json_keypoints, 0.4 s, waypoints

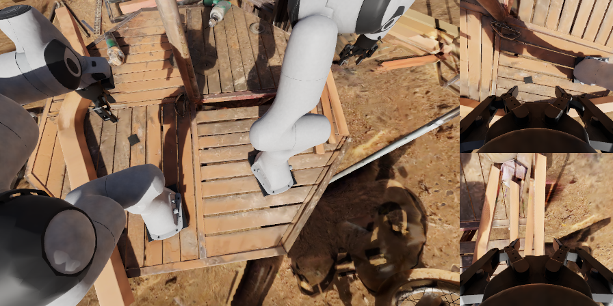R 290 -802 202, 3 -1 -100, -30 -95 0, 76. L 324 269 307, -3 0 -100, -100 0 3, 85. Camera -181 1 864, 33 -12 -94, -35 -94 0
{"right": {"points": [286.0, -800.3, 322.0, 304.7, -756.1, 201.9, 275.6, -847.8, 202.2]}, "left": {"points": [327.3, 268.8, 426.6, 271.3, 269.0, 308.2, 376.2, 269.5, 305.1]}}

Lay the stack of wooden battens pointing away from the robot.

{"right": {"points": [285.6, -824.4, 155.7, 304.6, -779.9, 35.9, 274.1, -870.9, 35.7]}}
